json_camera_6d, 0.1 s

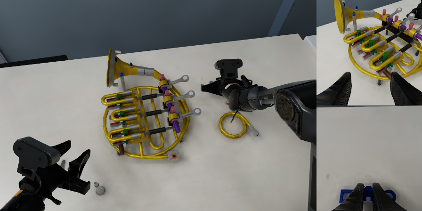R 217 -85 912, -6 -32 95, 100 -6 4, 10. L -185 102 583, 39 -44 81, 90 35 -24, 46. Camera 736, 0 -55 -83
{"right": {"position": [0.217, -0.085, 0.912], "rotation": [-0.040, -0.946, -0.321, 0.997, -0.057, 0.042], "gripper": 0.010}, "left": {"position": [-0.185, 0.102, 0.583], "rotation": [0.183, -0.826, -0.533, 0.904, 0.355, -0.240], "gripper": 0.046}}

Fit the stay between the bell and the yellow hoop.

{"right": {"position": [0.215, -0.097, 0.893], "rotation": [-0.045, -0.946, -0.320, 0.997, -0.063, 0.047], "gripper": 0.000}, "left": {"position": [-0.185, 0.102, 0.582], "rotation": [0.181, -0.826, -0.533, 0.904, 0.353, -0.241], "gripper": 0.046}}
